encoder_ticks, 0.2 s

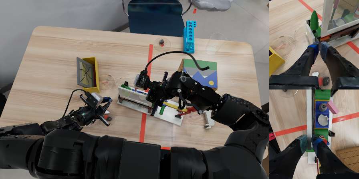R joints 52 34 -71 105 58 11 -70, 250 3 186, 9 40 -91, 98 -22 0, 6. L joints -6 -66 66 94 -47 4 -26, 241 157 124, 72 -55 -42, -61 -79 0, 3. Camera -6 22 863, 38 5 -92, 13 -99 0
2645,2438,1236,3243,2707,2176,1255,6,1982,1298,2801,3118,1511,2092,1749,3

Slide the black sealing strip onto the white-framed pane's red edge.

2633,2445,1235,3244,2699,2177,1272,0,1960,1325,2792,3091,1498,2089,1772,3
